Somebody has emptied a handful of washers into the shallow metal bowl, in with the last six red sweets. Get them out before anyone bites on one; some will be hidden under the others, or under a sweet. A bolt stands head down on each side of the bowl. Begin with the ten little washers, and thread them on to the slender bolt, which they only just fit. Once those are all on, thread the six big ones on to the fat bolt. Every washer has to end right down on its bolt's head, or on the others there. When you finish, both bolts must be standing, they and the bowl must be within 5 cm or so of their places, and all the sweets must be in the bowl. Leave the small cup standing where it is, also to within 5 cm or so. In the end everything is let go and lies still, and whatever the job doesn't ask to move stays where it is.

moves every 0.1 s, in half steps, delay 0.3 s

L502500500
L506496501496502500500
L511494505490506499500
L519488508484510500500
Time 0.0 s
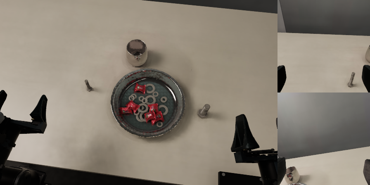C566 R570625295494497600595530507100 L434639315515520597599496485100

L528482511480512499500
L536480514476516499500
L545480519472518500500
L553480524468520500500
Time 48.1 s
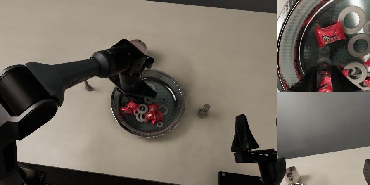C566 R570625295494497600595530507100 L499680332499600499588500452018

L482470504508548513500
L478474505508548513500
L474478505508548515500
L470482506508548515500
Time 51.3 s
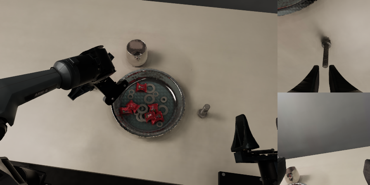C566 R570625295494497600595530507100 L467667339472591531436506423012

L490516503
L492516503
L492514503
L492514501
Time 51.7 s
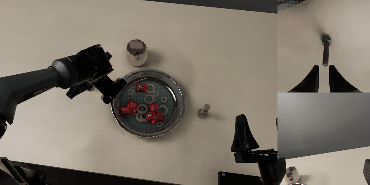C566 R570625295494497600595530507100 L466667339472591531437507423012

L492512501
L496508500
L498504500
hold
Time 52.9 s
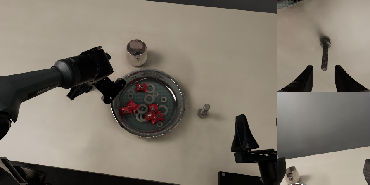C566 R570625295494497600595530507100 L465670340470591530441507420028

L535500492503452477500
L535500490501452478500
L535502490501452478500
L535502488501452478500
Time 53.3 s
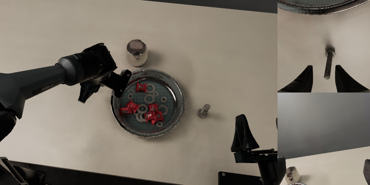C566 R570625295494497600595530507100 L470671340474593527463516408029

L535500490501452480500
L537500489499452480500
L537500489499452480500
L537500487499450480500
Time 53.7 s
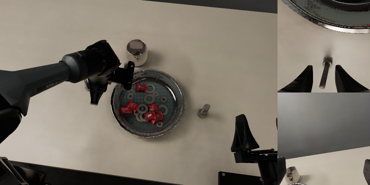C566 R570625295494497600595530507100 L474672339478595522489520403029

L537500487498450482500
L539500487498450482500
L539498489498452482500
L537498489498452482500
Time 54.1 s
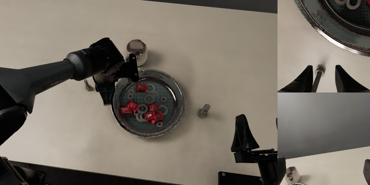C566 R570625295494497600595530507100 L478673339482597518516521404029

L537498489496450482500
L537500487496450482500
L539500487496450484500
L539498487496450484500
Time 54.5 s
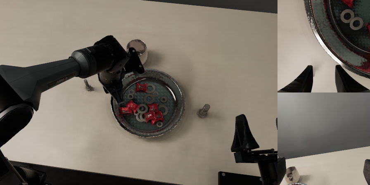C566 R570625295494497600595530507100 L483673338486598514541519411029

L539498487494450485500
L539498487494450485500
L539498489492450487500
L539498489492452487500
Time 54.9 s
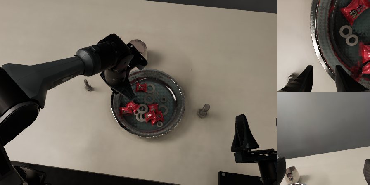C566 R570625295494497600595530507100 L487674337490599510564514425029

L537498487492454487500
L533496488495458489500
L531496488495464491500
L529494490495468491500
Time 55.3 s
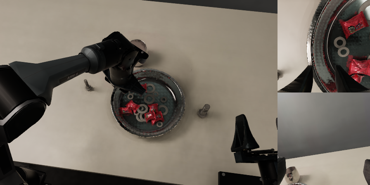C566 R570625295494497600595530507100 L491675337494600505582508444029

L529496490493468491500
L531496490493468491500
L525494491495476493500
L517492492496486497500
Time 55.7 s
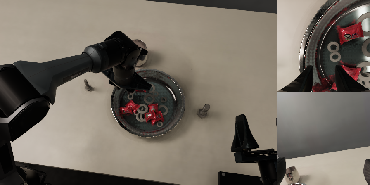C566 R570625295494497600595530507100 L494676336497600503592504461029

L513492492498494496500
L513492492
L511492493
L511492493
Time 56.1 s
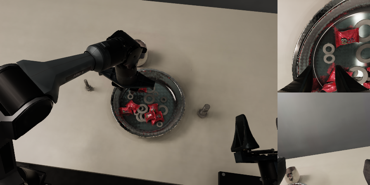C566 R570625295494497600595530507100 L496676336498600501596502471029

L509492495
L508494497
L504494500
L502496500
